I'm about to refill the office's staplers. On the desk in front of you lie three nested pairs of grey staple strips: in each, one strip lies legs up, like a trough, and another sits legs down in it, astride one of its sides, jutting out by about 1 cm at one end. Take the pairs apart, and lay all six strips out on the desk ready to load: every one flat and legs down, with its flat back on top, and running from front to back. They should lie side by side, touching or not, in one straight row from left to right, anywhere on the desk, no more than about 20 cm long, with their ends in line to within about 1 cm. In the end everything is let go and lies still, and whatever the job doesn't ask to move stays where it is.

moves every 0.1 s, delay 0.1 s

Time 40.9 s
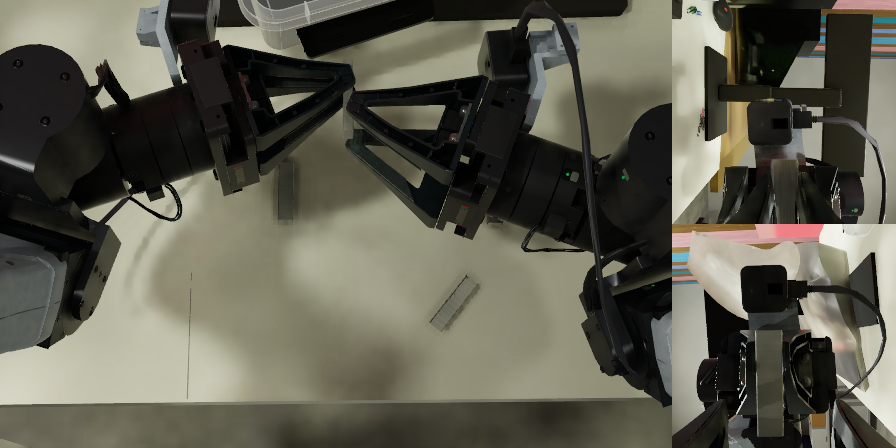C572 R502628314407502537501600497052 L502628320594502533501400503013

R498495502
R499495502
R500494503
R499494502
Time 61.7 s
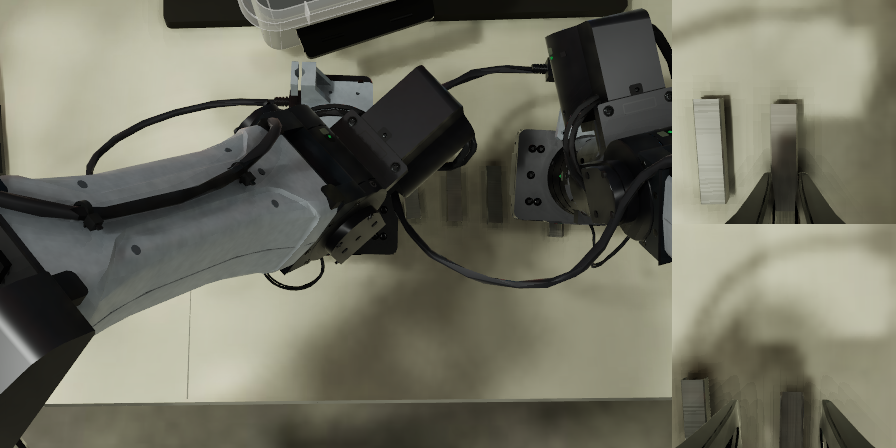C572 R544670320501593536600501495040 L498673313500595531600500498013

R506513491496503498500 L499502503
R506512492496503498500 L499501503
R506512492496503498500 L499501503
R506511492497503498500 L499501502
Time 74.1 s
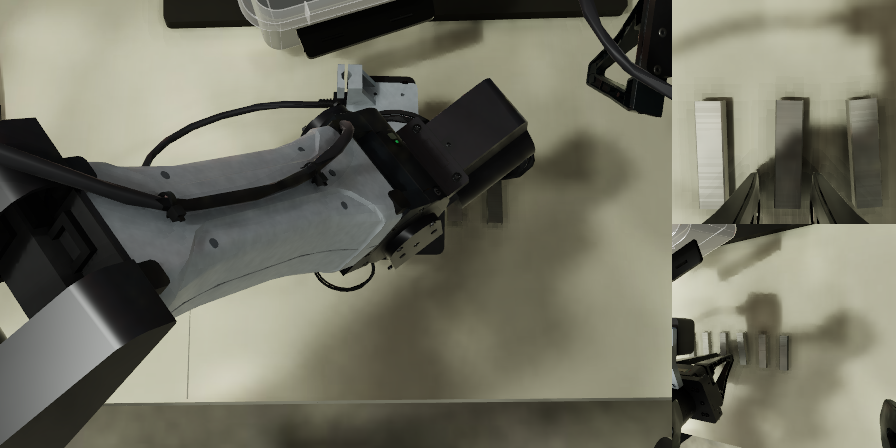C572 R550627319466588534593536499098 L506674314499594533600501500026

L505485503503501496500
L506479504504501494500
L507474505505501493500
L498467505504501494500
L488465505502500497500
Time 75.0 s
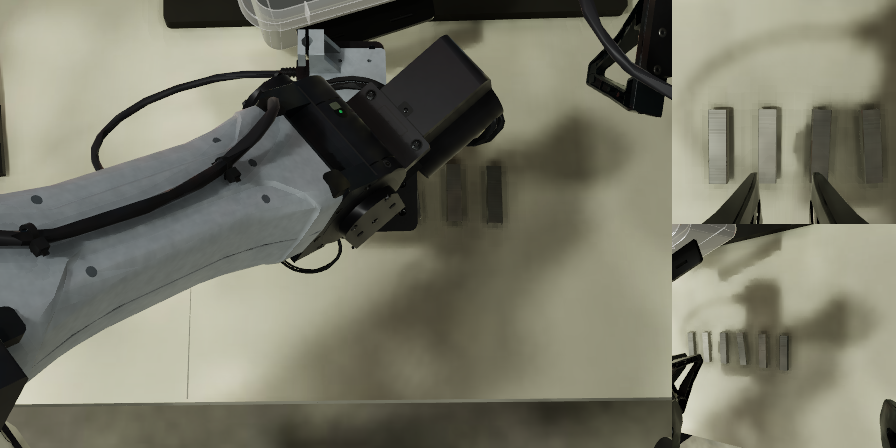C572 R550627319466588534593536499098 L499662316500593536600499502026

L461481501499504499514
L460481502499504498507
L473485501500504498500
L474486500499505498515
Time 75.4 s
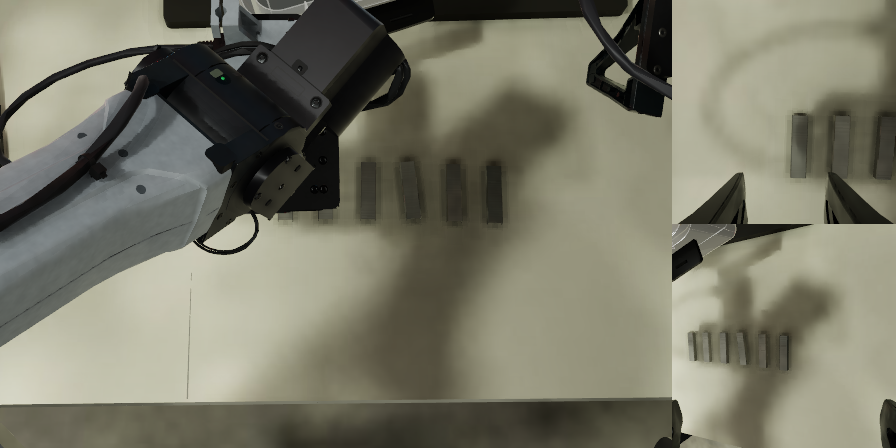C572 R550627319466588534593536499098 L485656317498594535600500503040

L469487499499505499515
L461484501499504498508
L473486501500504498500
L474486500500505498515
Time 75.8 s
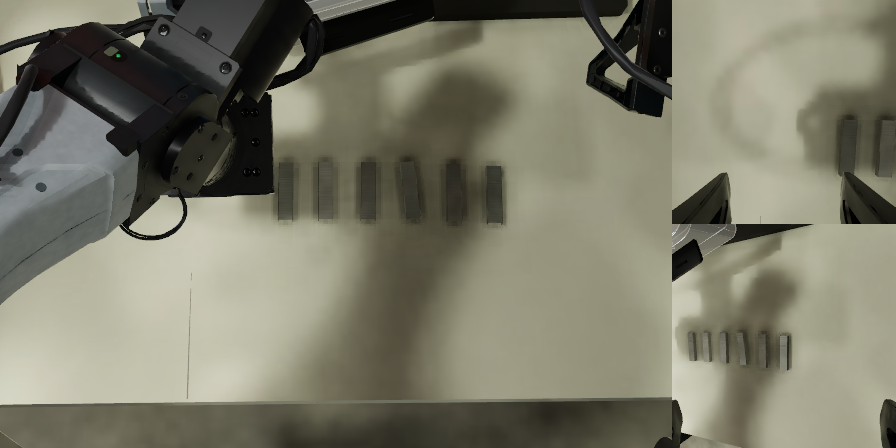C572 R550627319466588534593536499098 L474652319497594534600501504055

L470487499499505498514
L465484501500505498507
L475486501501506497500
L482487500501506497515
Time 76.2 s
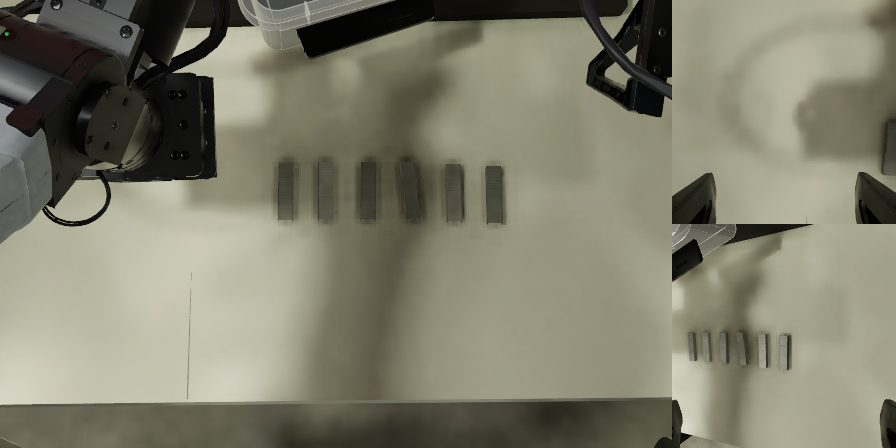C572 R550627319466588534593536499098 L463649319496594533600502505069

L485487500501506497515
L485486502501505497507
L488485504502505497500
L491484505504504497500
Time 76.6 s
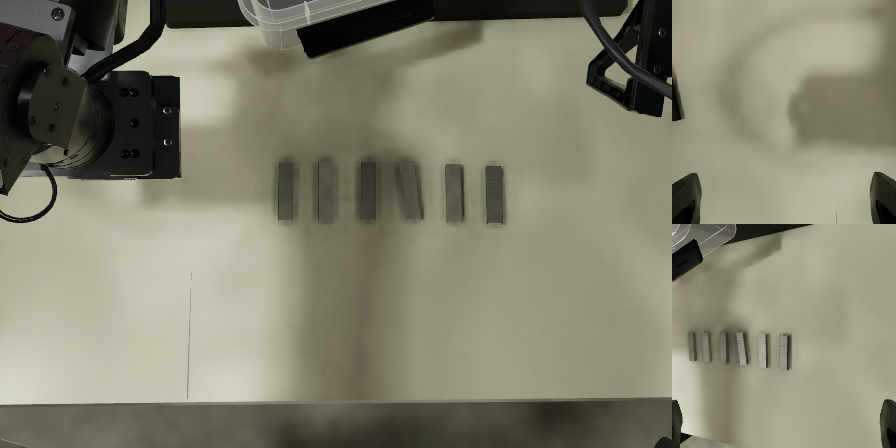C572 R550627319466588534593536499098 L456649318496595529600503503084

L494482507505504496515
L495481507505503496515
L496481507505503497507
L496481507505503497500
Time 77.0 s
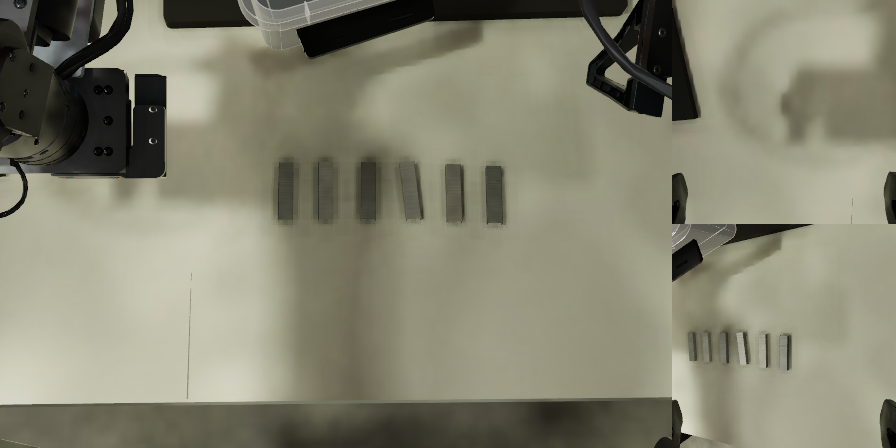C572 R550627319466588534593536499098 L453648318496596528600503502098

L495482507505503497500
L497483507505502496500
L501484507505502496500
L503485506505502496500
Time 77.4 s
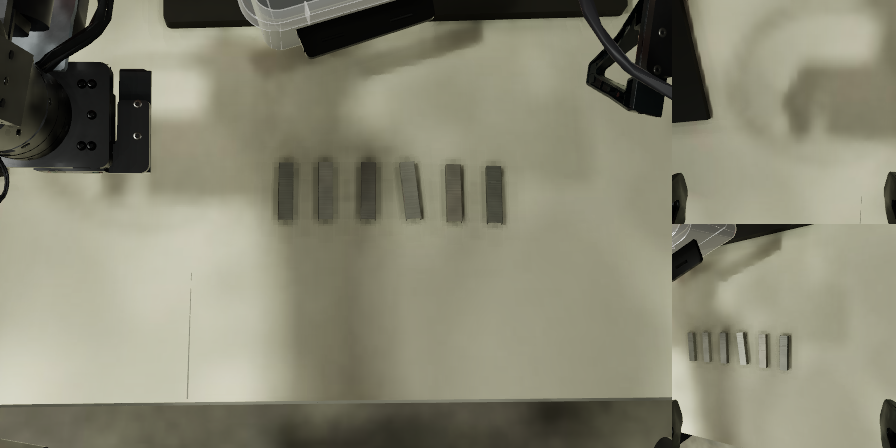C572 R550627319466588534593536499098 L450647319496596528600504501098

L503485506505502497500
L503486506505502497500
L503486506505502496500
L502488505505502497500
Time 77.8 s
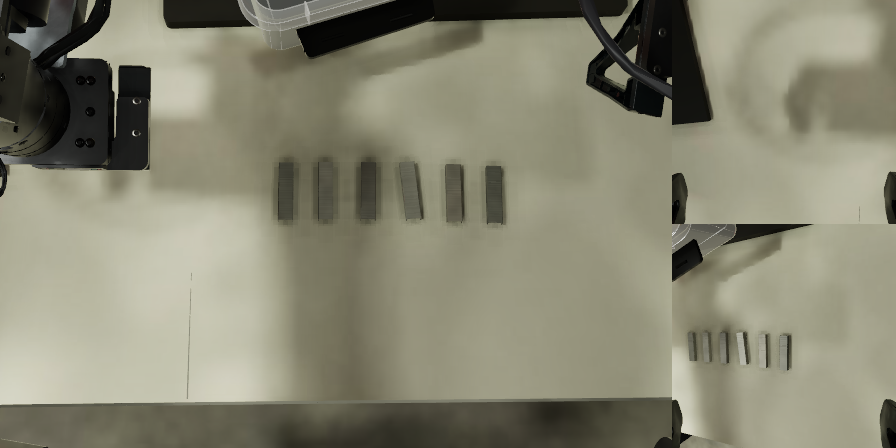C572 R550627319466588534593536499098 L451645319497596529600503500098

L502493503503501498500
L501497502
hold
hold
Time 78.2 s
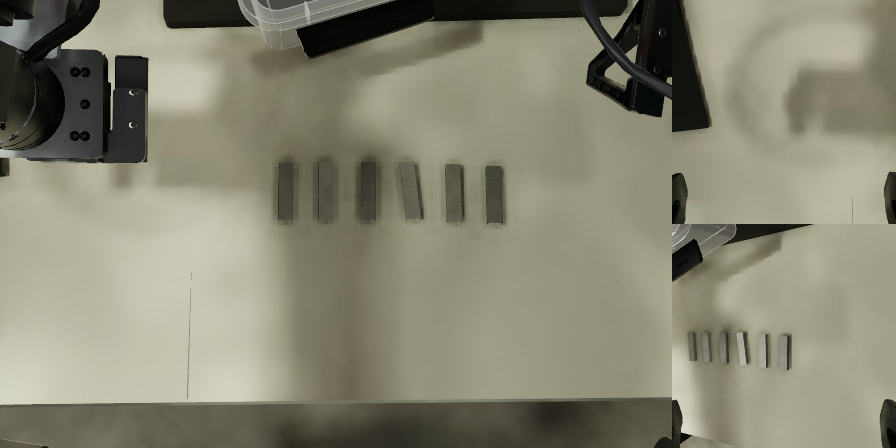C572 R550627319466588534593536499098 L451643320499595532600501499098

hold
hold
hold
hold
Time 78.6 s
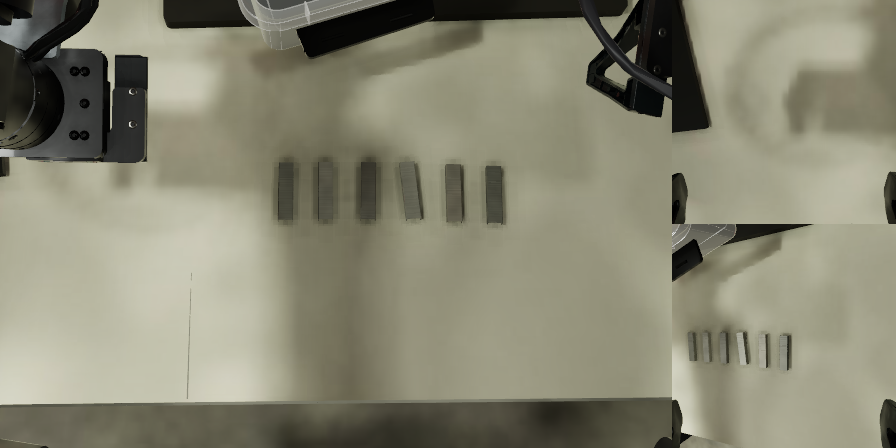C572 R550627319466588534593536499098 L451643320500595532600501499098

hold
hold
hold
hold
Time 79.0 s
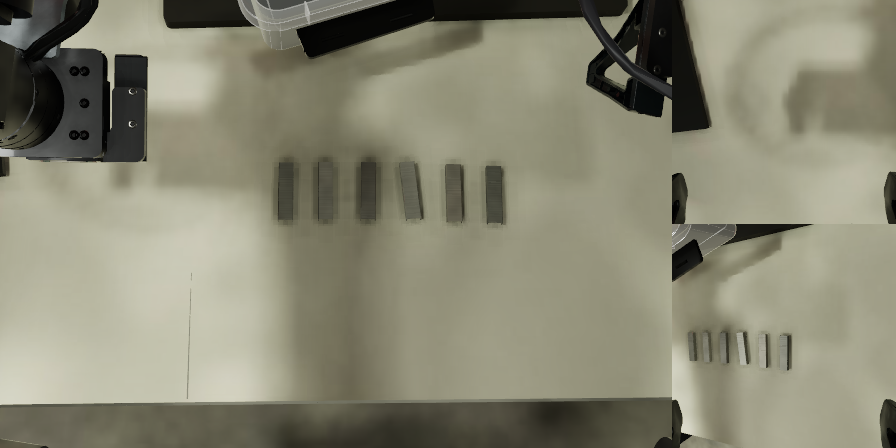C572 R550627319466588534593536499098 L451643320500595532600501499098

hold
hold
hold
hold
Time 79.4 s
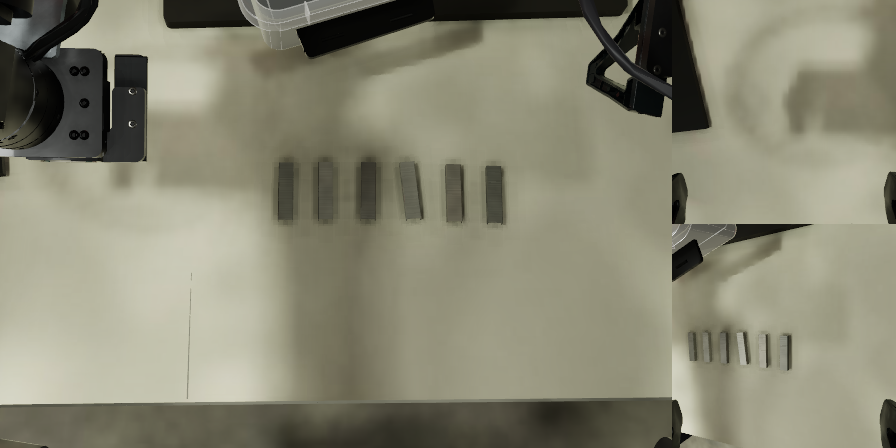C572 R550627319466588534593536499098 L451643320500595532600501499098

done
